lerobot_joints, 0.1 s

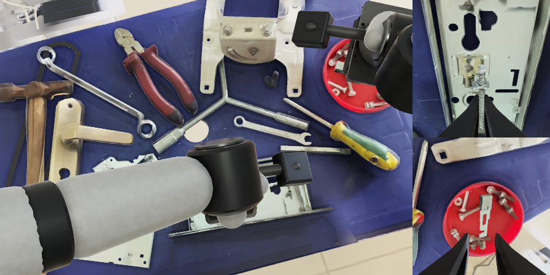R joints -52 24 -55 -77 -17 47 -60, 575 -142 85, 21 0 -98, 96 -20 20, 27. L joints -68 19 -91 -86 46 57 -20, 388 45 28, -1 -1 -100, -98 -21 1, 5. Camera 292 30 674, 26 7 -96, 5 -100 -6
{"right_j1.pos": -51.5, "right_j2.pos": 24.4, "right_j3.pos": -55.1, "right_j4.pos": -76.7, "right_j5.pos": -16.8, "right_j6.pos": 47.3, "right_j7.pos": -59.8, "right_grip.pos": 30, "left_j1.pos": -67.9, "left_j2.pos": 19.4, "left_j3.pos": -90.8, "left_j4.pos": -86.3, "left_j5.pos": 46.2, "left_j6.pos": 57.4, "left_j7.pos": -20.4, "left_grip.pos": 6}

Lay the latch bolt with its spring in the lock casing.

{"right_j1.pos": -51.5, "right_j2.pos": 24.4, "right_j3.pos": -55.1, "right_j4.pos": -76.7, "right_j5.pos": -16.8, "right_j6.pos": 47.3, "right_j7.pos": -59.8, "right_grip.pos": 31, "left_j1.pos": -67.5, "left_j2.pos": 19.2, "left_j3.pos": -91.1, "left_j4.pos": -86.0, "left_j5.pos": 45.6, "left_j6.pos": 57.2, "left_j7.pos": -19.9, "left_grip.pos": 0}
